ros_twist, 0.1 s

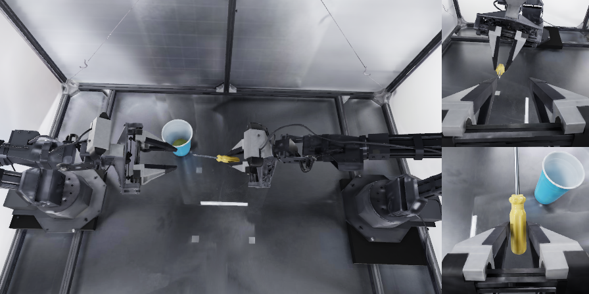R 76 -9 199, 11 77 -63, 98 3 20, 18. L 37 127 289, 10 -96 -24, -99 -11 1, 37. Camera -185 23 839, 42 -1 -91, 3 -100 2

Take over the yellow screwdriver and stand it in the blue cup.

right_twist: {linear: {x: -0.025, y: 0.017, z: 0.011}, angular: {x: 0.10, y: 0.07, z: -0.03}}
right_gripper: {position: 0.004}
left_twist: {linear: {x: 0.008, y: -0.009, z: -0.002}, angular: {x: 0.06, y: -0.02, z: 0.00}}
left_gripper: {position: 0.037}
